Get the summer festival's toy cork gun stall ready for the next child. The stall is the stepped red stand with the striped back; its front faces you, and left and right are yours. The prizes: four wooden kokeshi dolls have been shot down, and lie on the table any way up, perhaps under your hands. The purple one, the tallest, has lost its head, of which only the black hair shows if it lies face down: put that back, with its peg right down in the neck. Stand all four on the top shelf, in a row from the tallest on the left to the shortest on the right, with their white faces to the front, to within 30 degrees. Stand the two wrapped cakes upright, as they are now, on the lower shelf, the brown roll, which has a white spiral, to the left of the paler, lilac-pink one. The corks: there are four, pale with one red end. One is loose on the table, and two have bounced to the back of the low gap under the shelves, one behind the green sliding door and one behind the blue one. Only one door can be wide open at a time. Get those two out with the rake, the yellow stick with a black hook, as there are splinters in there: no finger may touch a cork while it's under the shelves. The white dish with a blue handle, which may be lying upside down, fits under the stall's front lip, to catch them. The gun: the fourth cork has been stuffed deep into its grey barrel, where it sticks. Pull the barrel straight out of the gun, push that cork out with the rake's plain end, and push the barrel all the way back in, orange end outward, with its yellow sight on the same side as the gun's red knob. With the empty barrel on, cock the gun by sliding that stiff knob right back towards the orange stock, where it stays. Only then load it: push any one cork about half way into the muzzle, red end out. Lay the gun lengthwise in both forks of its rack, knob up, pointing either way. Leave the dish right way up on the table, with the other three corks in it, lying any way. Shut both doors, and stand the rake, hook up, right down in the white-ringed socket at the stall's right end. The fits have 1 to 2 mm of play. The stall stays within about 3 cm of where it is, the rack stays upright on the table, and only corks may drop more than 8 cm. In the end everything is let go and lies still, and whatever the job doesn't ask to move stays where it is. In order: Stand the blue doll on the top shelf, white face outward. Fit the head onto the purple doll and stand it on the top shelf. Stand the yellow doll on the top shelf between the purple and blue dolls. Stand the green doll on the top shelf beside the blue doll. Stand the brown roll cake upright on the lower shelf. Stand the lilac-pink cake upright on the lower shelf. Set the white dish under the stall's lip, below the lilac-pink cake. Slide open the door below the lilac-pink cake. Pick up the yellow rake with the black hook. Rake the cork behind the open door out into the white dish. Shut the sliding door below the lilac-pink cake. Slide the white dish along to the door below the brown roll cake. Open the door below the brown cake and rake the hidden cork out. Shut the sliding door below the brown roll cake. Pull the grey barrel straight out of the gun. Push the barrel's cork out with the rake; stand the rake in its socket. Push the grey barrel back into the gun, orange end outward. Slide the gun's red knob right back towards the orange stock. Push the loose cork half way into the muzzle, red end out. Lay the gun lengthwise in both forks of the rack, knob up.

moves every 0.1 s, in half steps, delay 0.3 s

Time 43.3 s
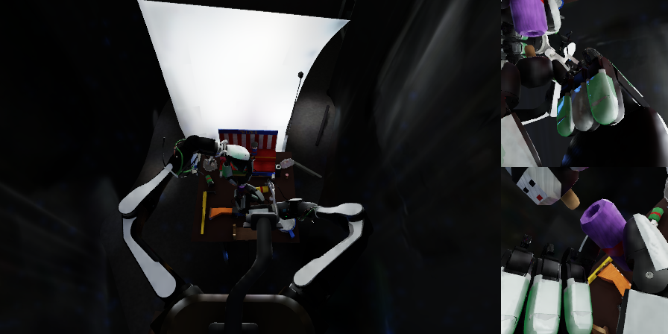C558 R492743378444545569580509559029 L493725378533550420589513544035

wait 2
L498502500
hold
L494506502504498498490
L492508504508498496490
L490510503506498496490
L488514503504496498490
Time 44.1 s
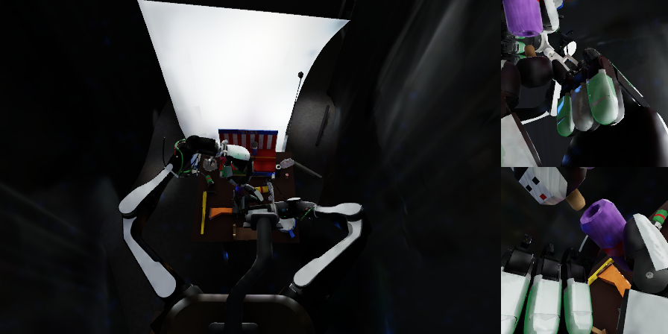C558 R491742377442543569579508561029 L493725378533550420589512544035

L490516503
L492516500
L494510500
L494514500
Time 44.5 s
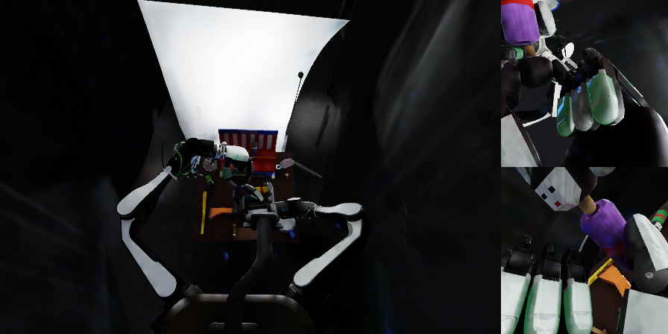C558 R491742377442543569579508561029 L493727378535552422589508545035

L494518500
L494520500
R500494500 L494520500
R500494500 L492522498
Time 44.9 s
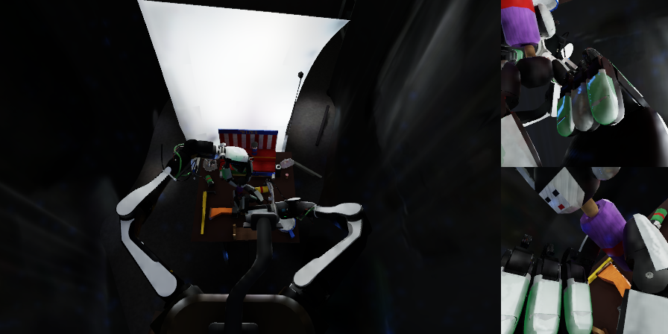C558 R491743377443544569579508561029 L493728378536551422589507545035

R498492500 L492520498
R498492500 L492518498502502506490
R498490500 L492516498502502506490
R498490500 L492516498502502506490
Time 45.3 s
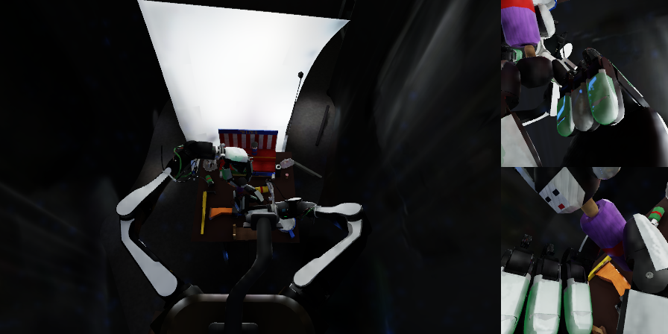C558 R491744378443545569580507560029 L493729378538550422588506546035

R498490500 L492516498502502506490
R498490500 L490516499502502506490
R498490500 L490516499502502506490
R500490500 L492516498
R500492500 L492514498
R498492500 L492514498
R498492500 L492516500
R498492498 L494514500
R498492498 L494514500
R498492498 L492514500
R498492498 L492514500
R498492498 L492514500
R498492498 L492510500
R498492498 L492506500
R498494500 L494498500
L494490502
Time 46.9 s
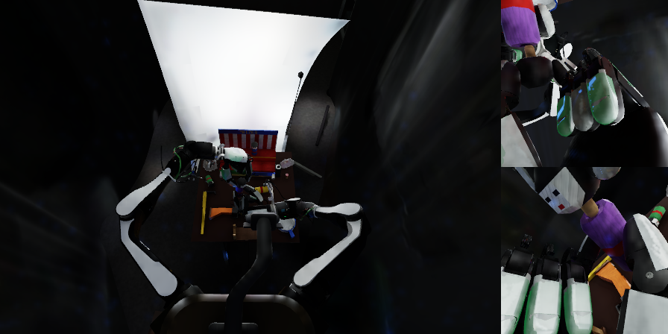C558 R491744378443544569579507560029 L493729378538550422588506546035

L496480502
R502508500 L498472502
R504514500 L500474502
R504518500498502494490 L502476502
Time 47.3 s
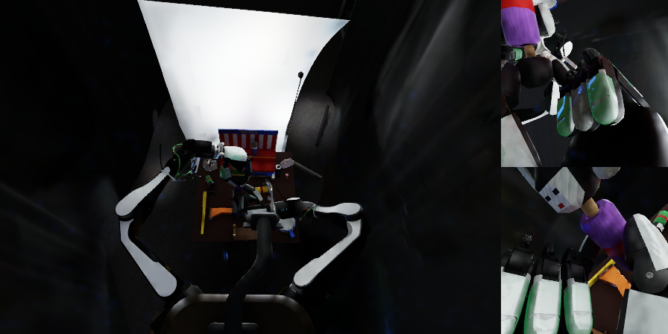C558 R490742377441542569579509561029 L492727378537550422588507546035

R504522500498502492490 L504484502
R504526502496502492490 L504488500
R506526502495502490490 L504492498
R506526502495502490490 L502492500
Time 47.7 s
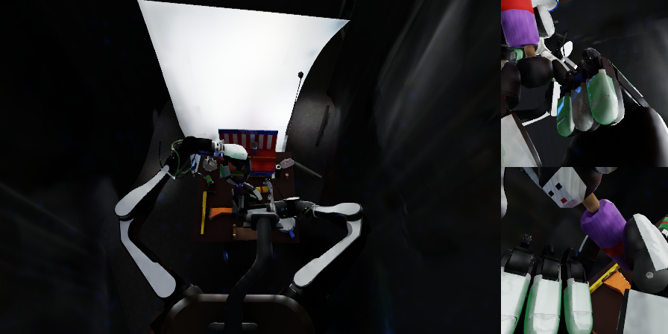C558 R490739377440539570578510562029 L491724378535553423589509546035

R506526502495502490490 L502492500
R504526502495502490490 L502492500
R504526502497502490490 L502492500
R504526502498502492490 L502492500
R506526502496502492490 L502492500
R504528502495502490490 L502494500
R504528502495502490490 L502496500
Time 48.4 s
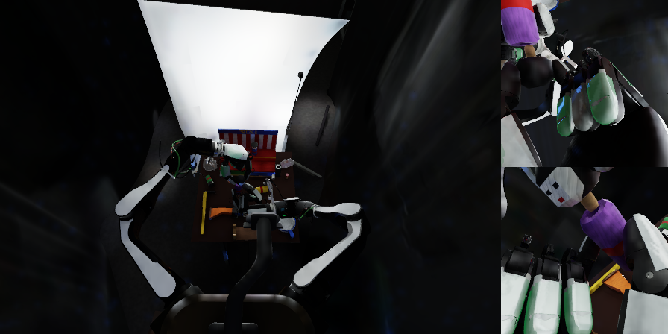C558 R490739377440539570578511561029 L492724378535553422589509545035

R506528502495502490490 L502496502
R506528502495502490490
R504526502495502490490
R504526502495502490490 L502496498
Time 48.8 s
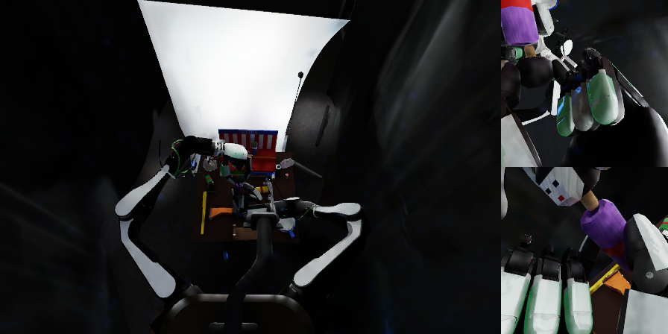C558 R490739377440539570578511561029 L492724378535553423589508546035

R504528502495502490490 L502496498
R506526502498502492490
R506526502498502492490
R504526502495502490490
R504528502495502490490
R504528502495502490490
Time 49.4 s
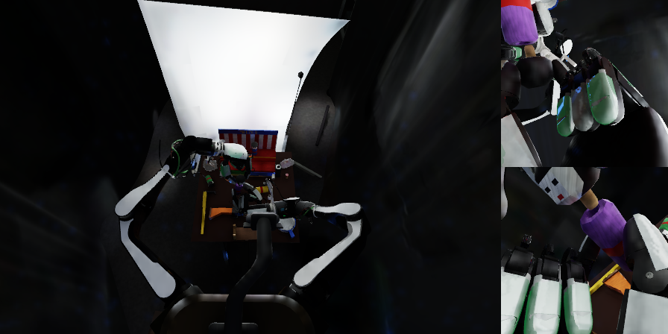C558 R490739377440539570578511561029 L492724378535553423589508546035

R504528502495500490490
R506528502495500490490
R506526502498502492490
R504526502498502492490
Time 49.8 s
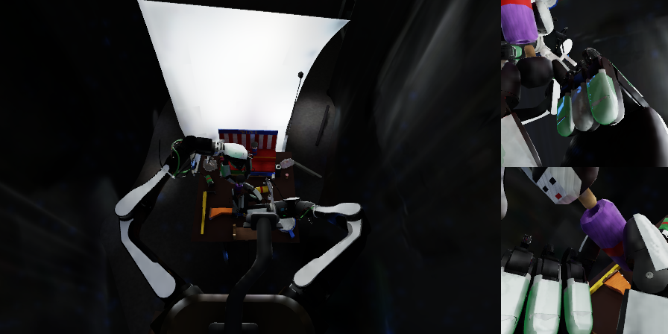C558 R490739377440539570578511561029 L492723378535553422589508546035

R504526502495502490490
R504526502495502490490
R506528502495502490490
R506528502495502490490
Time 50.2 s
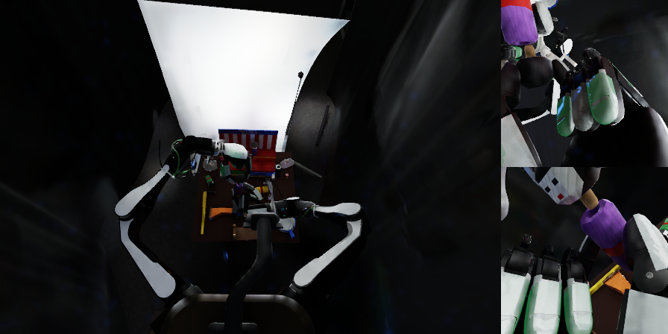C558 R490739377440539570578511562029 L492723378535553422589508546035

R504528502495502490490
R504528502497502490490
R504528502497502490490 L500500500500498502490
R504526502495502490490 L498500498502494504490
R504526502495502490490 L496500498504494506490
R504526502495502490490 L494502498502494506490
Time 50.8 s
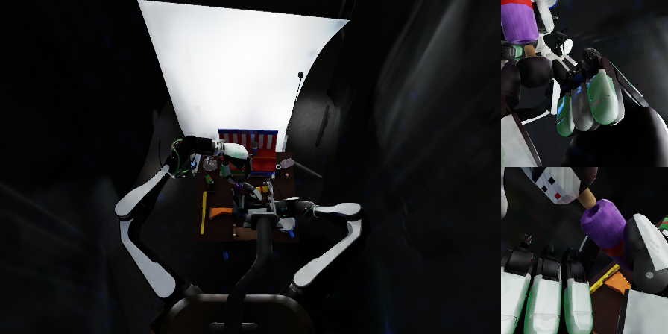C558 R490739377440539570578511561029 L492723378535552422589508546035

R504526502496502492490 L492506500502494504490
R506526502496502492490 L494512500
R506528500497502490490 L494516500
R504528500497502490490 L494514502
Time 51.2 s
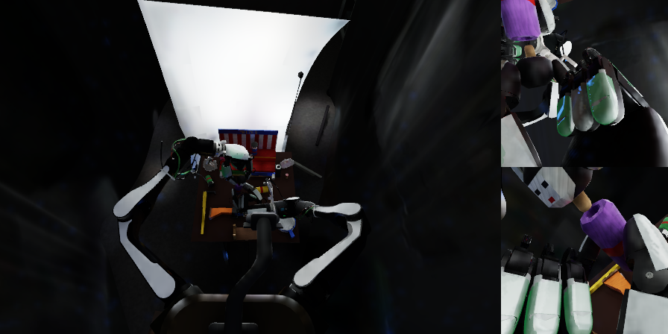C558 R490739377440540570578511561029 L492723377536554424587511548035

R504528502495502490490 L494514502
R504526502496502492490 L496516502
R504526502496502492490 L494518502
R504524502498502492490 L494518502
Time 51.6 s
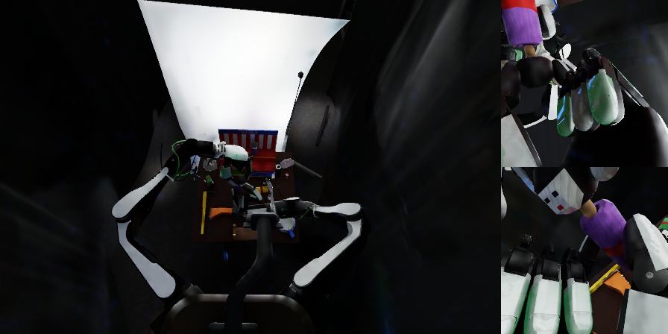C558 R490739377440539570578510561029 L492725377536554424586511549035

R504520502498502492490 L492518502
R504518502498500492490 L492514502
R504516502498500494490 L494512500
R504516502 L494510500
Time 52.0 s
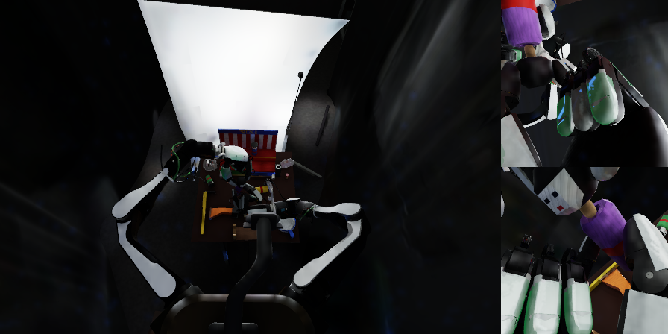C558 R490741377441541570579510561029 L492726377538554424586510550035

R502516502 L494510502
R504516502498502494490 L494512502
R504516500498502494490 L492512502
R504516502 L494510500
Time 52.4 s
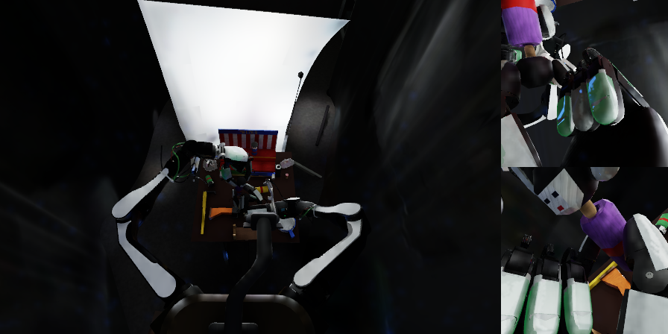C558 R490741377441541569579510561029 L492726377538553424586509550035

R502516500 L494510500
R502516500 L494510500
R502516500 L494510502
R502516500 L494510502
R502516500 L494510500
R504514500 L494510500
R504512500 L494508502
R502510502 L494508502
R502508502 L496506500
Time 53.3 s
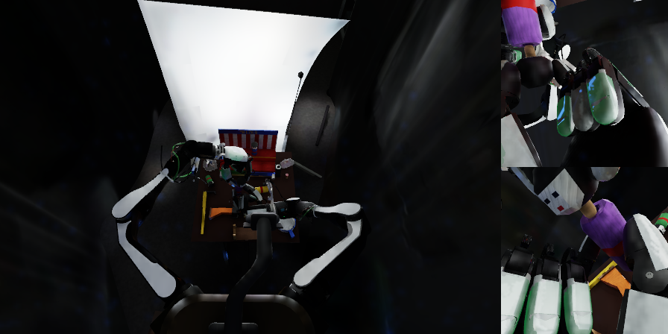C558 R490741377441542570579509561029 L492727377538554424586510550035

R502508502 L496506500
R502508502 L496506502
R502508502 L496506502
R502508502 L496506502
R502506502 L496504502
R502506500 L496504500
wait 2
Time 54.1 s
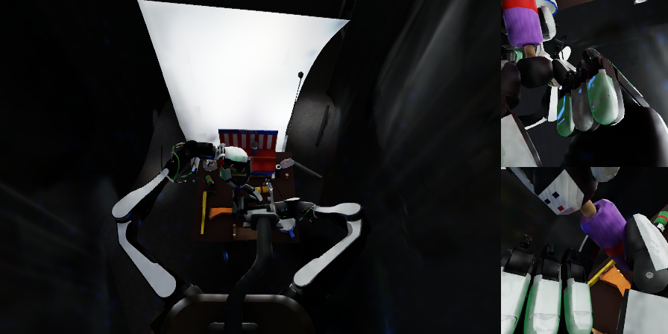C558 R490742377442542570579509561029 L492727377537554425586510550035

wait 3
L500496500
L502488500
L506472500
L512458499
L514466501498504498490
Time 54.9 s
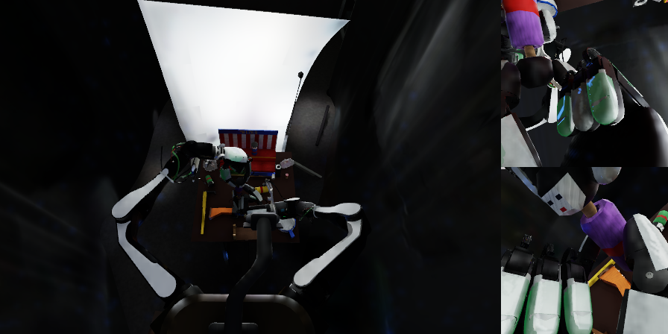C558 R490742377442543570579509561029 L491728378536555425586511550035

L512480501496508498490
L510498501494508498490
L508508502492506498490
L506514502492506498490
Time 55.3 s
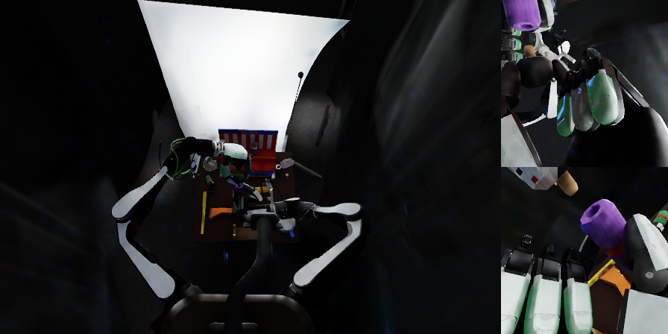C558 R490742377442543570579509561029 L491722378536554424586511549035

L504516502494506498490
L504510502
L504504500
L504500500
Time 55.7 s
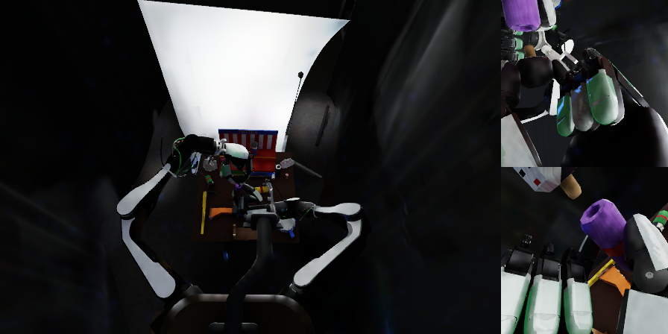C558 R490742377442543570579509561029 L492724378534550420588512545035

L504498500
hold
L504498498
hold
L502500500
L500502500504498500490
L500504498510496501490
L498508496514494501490
L494510496510494501490
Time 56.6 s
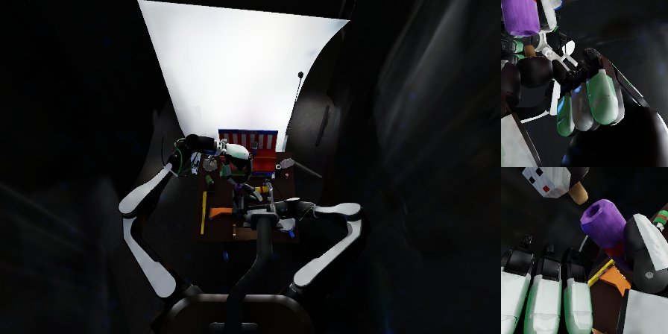C558 R490742377442543570579509561029 L492725378533549420589513544035

L490512501506494500490
L492514500
L494516500
L496510500
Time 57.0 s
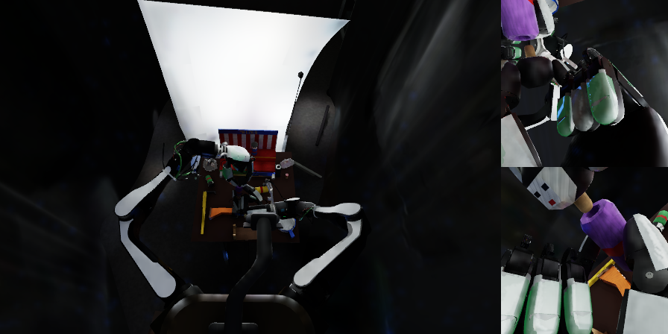C558 R490742377442543570579509561029 L493726377534555424588510547035

L496512500
L496514502
L496516502
R500494500 L496516500
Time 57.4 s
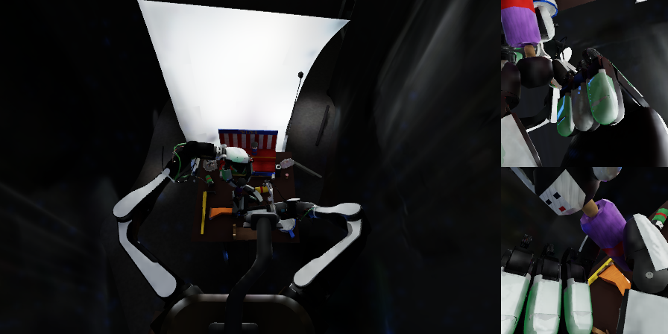C558 R490743377442543569579508561029 L492728377535555425587509548035

R498492502 L496516500
R498492500 L496514500
R498490500 L496512500
R498490500 L494512498
